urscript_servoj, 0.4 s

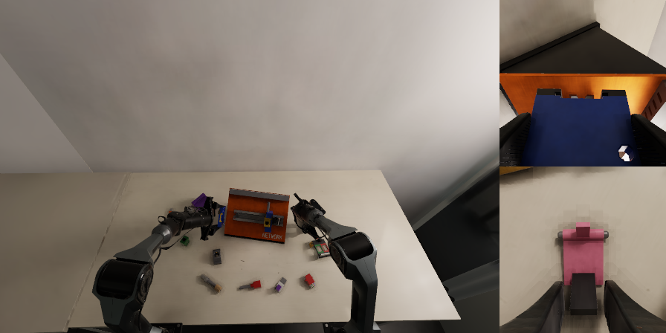R joints 21 121 -77 -23 49 94, 404 -239 22, 17 -27 -95, -87 -49 -1, 32. L joints -7 101 -54 -78 32 -15, 398 137 125, 49 -58 -66, 75 -11 65, 76. Camera -52 34 926, 67 -2 -74, -1 -100 2
servoj([0.3608, 2.1103, -1.3357, -0.4037, 0.8522, 1.6351]) # right
rq_move(174) # right
servoj([-0.1256, 1.7714, -0.9489, -1.3544, 0.5573, -0.2576]) # left
rq_move(61) # left

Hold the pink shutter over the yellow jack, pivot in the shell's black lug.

servoj([0.3605, 2.1121, -1.3275, -0.3989, 0.8529, 1.6312]) # right
rq_move(171) # right
rq_move(166) # left
